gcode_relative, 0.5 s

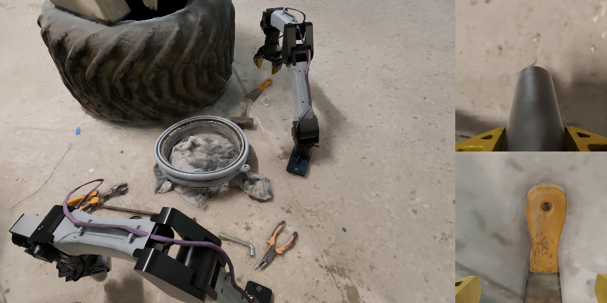R 262 -676 90, 4 2 -100, -96 26 -3, 69. L 385 348 115, 13 0 -99, -78 -62 -10, 34. Camera 8 420 799, 25 -60 -76, -92 -38 0

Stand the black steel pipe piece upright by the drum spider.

T1 G91 G1 X-0.4 Y-0.2 Z-0.2 A0.0 B0.0 C0.0 S69.9
T2 G91 G1 X-0.4 Y-0.3 Z-11.7 A0.1 B-0.1 C0.2 S0.0
